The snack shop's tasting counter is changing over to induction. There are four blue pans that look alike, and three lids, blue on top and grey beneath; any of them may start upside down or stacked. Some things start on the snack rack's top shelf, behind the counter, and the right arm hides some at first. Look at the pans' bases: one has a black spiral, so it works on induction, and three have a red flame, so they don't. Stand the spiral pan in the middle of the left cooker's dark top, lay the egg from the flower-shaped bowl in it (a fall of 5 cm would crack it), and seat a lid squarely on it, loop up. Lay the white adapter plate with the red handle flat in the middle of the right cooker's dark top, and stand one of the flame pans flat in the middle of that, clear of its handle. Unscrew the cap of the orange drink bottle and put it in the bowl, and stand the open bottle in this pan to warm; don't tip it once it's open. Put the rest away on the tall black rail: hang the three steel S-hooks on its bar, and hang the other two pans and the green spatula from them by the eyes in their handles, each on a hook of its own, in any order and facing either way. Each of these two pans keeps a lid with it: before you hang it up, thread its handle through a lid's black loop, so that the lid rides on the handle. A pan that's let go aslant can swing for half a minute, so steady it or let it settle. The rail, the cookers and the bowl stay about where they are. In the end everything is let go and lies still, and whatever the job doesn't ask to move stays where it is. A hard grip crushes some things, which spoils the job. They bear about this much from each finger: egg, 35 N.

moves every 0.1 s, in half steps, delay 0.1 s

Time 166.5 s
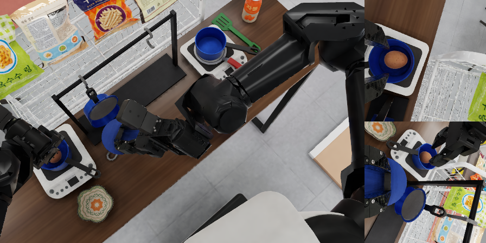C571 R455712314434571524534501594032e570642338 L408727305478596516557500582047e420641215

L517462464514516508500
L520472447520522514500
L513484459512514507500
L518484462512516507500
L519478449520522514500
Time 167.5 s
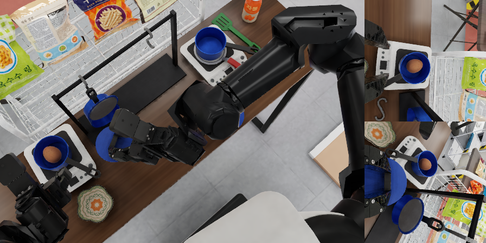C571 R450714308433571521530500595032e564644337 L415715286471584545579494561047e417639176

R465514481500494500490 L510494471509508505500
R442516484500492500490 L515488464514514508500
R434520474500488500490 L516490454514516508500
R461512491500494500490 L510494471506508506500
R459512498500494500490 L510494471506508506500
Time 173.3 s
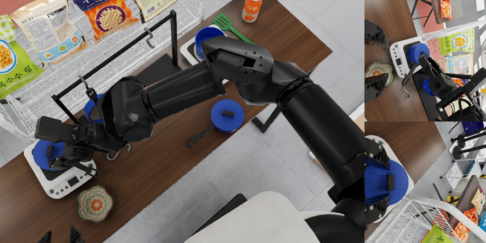C571 R409725307428570504506500600046e532649323 L427706257479556580597501525047e452642124

R566474484499486502500
R569494483501484498500
R565506485501482498500
R565518485501478498500
R570530489500478496500
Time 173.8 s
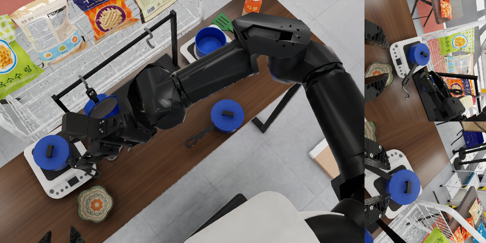C571 R425720304428569494493501600046e546644332 L427706257479556580597501525047e452642124

R546520493501486498500
R545522499501484498500
R557528502501476498500
R564534510502478497500
R559534515502476497500
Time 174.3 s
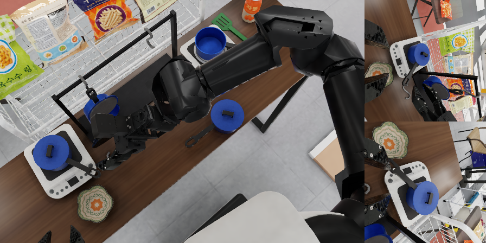C571 R439727303432571482474500597046e557644336 L427706257479556580597501525047e452642124

R559536519501472498500
R550532526501478498500
R544534536502478497500
R537532539502474497500
R534532548502480497500
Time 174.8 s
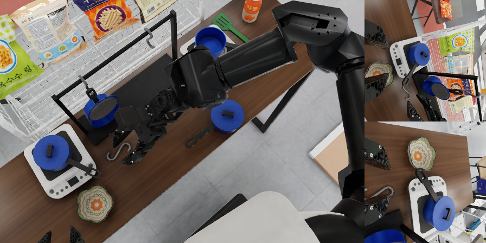C571 R452735306440572465451501587046e565644338 L427706257479556580597501525047e452642124

R524526542501486498500
R518522536501488498500
R514520532501490498500
R509516524501492498500
R506514518501494498500
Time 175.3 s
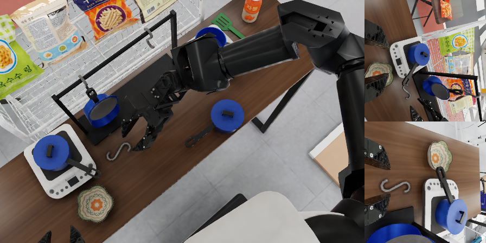C571 R457740315446573457439501579046e565645338 L427706257479556580597501525047e452642124

R504510516500494500500
R505510515500494500500
R507512516503496499500
R506510513501496498500
R505508508500496500500
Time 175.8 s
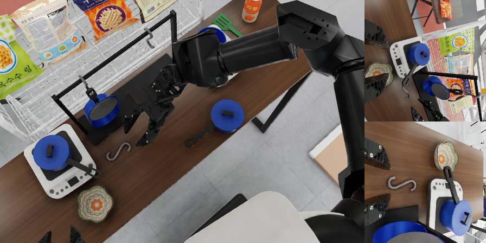C571 R459742318449573455435501576046e564647337 L427706257479556580597501525047e452642124

R501506505
R503504502
hold
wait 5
R490514494
R482526487
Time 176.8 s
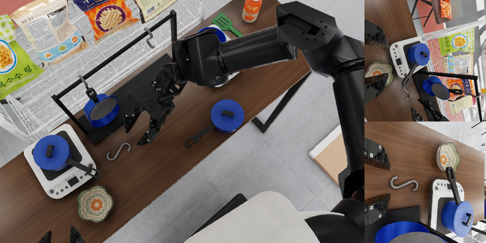C571 R459743319449573455434501575046e564648337 L427706257479556580597501525046e452642124

R481528481
R487514490
R490510494502500501500
R486510492
R488512488
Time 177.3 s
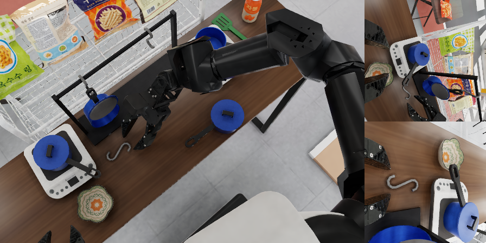C571 R456749317449573455434501575046e560651336 L427706257479556580597501525046e452642124

R489510491
R488508493
R488508493
R488508493
R491506495502500501460
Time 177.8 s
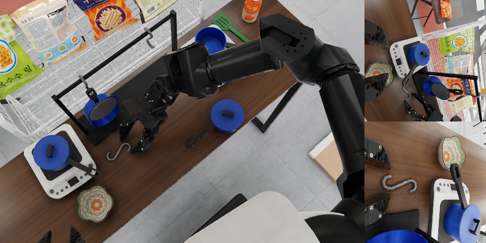C571 R454752315449573455434501575046e557653335 L427706257479556580597501525046e452642124

R495500497502500501460
R499502497501500498463
R501504498501500498472
R501504498500500500472
R501504498500500500472
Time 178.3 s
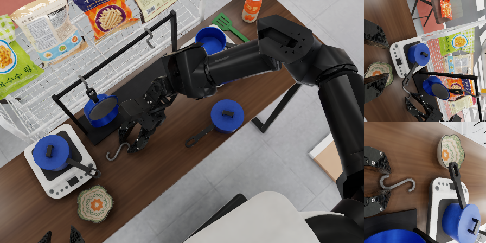C571 R453751315449573455434500575030e557652334 L427706257479556580597501525046e452642124

R503504499
R503504499
R503504499
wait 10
R503460499503498499490
R503416499502496501490
R493388508510486511490
R493390512518478516490
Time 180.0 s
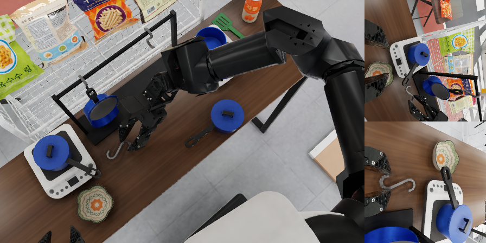C571 R454742315450574456432498573030e559647336 L427706257479556580597501525046e452642124

R498398511520474517490
R500404512520472517490
R500406512520472517490
R499404513519474519490
R499406513519474519490
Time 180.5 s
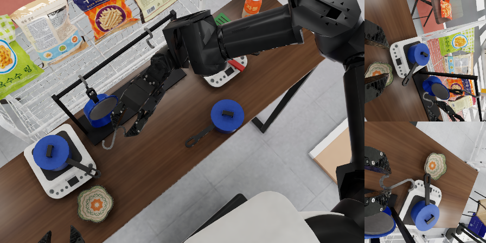C571 R455719318450576458418476553030e566633338 L427706257479556580597501525046e452642124

R499406513522472518490
R497410512522472518490
R497416512522474518490
R500428516520474517490
R500434516519472519490
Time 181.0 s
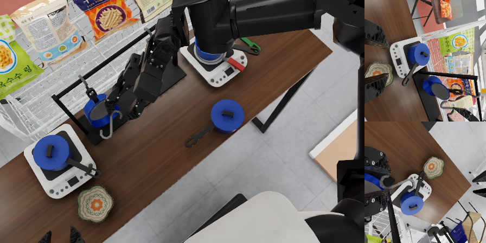C571 R455699321450577460414456524030e570625338 L427706257479556580597501525046e452642124

R500446519522474518490
R500452519522474518490
R500458516522474518490
R500464519520474517490
R501468514520474517490
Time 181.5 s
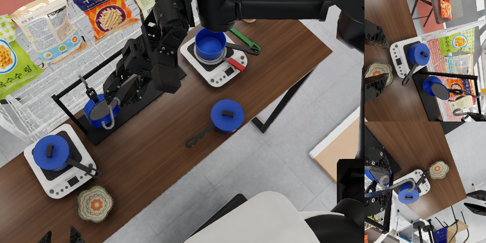C571 R456688325448577462419442493030e571623338 L427706257479556580597501525046e452642124

R498474515522474518490
R500478512520472517490
R499478513520472517490
R500480516520474517490
R501480514520474517490
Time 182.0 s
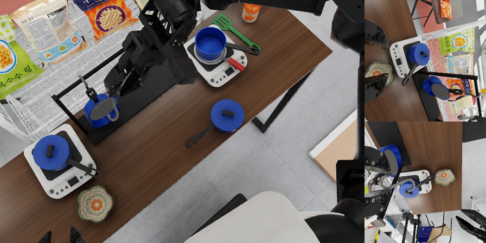C571 R457684329446576464434435462030e568622337 L427706257479556580597501525046e452642124

R501484514520474517490
R500486512520474517490
R500488512520472517490
R500488512520472517490
R500490512520474517490
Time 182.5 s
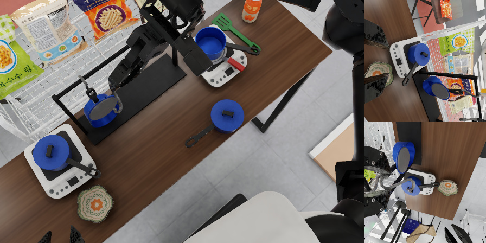C571 R458682333444575465457437435030e566623337 L427706257479556580597501525046e452642124

R501492510521474515490
R504496509521472515490
R504496509520472517490
R504496509520474517490
R504496509520474517490
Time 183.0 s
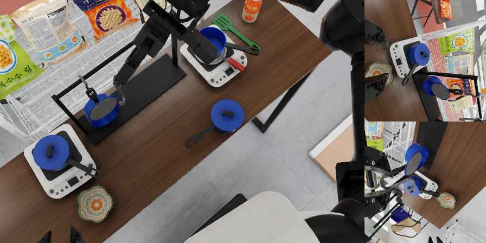C571 R458683337441574466484448416030e566624337 L427706257479556580597501525046e452642124

R504496509520472517490
R503496511521474515490
R504494509521474515490
R505494510521472515490
R506494513521474515490
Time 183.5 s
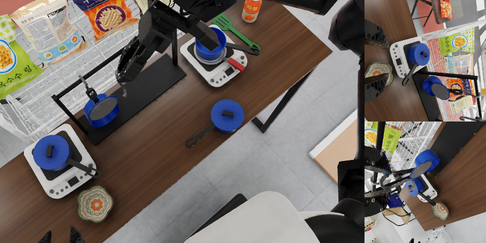C571 R459683340439571465513466407030e571624338 L427706257479556580597501525046e452642124

R504494512521474515490
R504494512521474515490
R506492513521474515490
R506492513521474515490
R505492515520474514490
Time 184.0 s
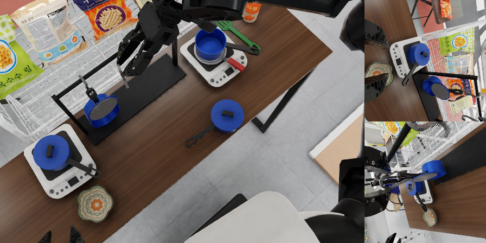C571 R460682344438570464540489409030e576625338 L427706257479556580597501525046e452642124

R503492514520476514490
R504494516518478516490
R505496510511486509490
R504496512511486509490
R502490515518480513490
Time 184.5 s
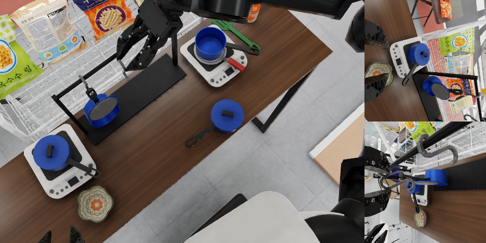C571 R461681346438568462558508419030e579627338 L427706257479556580597501525046e452642124

R504496516513488510490
R504498509
R501498505
R500496504
R500496504
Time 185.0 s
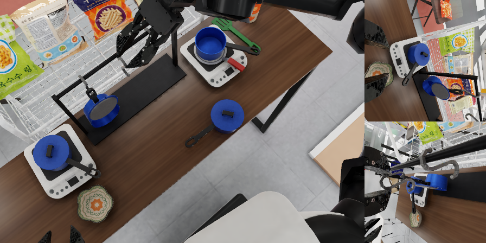C571 R461680348437568462564517425030e580628338 L427706257479556580597501525046e452642124

R501496503
R501496503
R501496503
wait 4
R494498510498500499490
R488498521495498497490
R482502522
R482508522497498498490
R490508513
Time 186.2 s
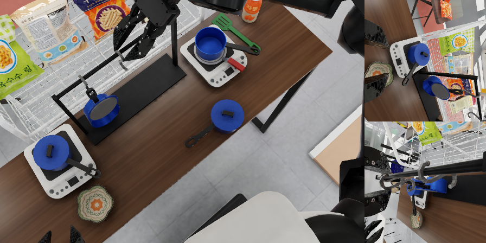C571 R459679352438567459565514425030e575628338 L427706257479556580597501525046e452642124

R491512506
R492514505
R493518503
R495516501
R496516502
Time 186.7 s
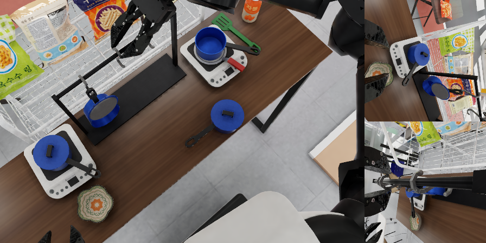C571 R457682354439567459565513425030e571629338 L427706257479556580597501525046e452642124

R496516500
R496516500
R497512498
R497506498
R498504499503500499514
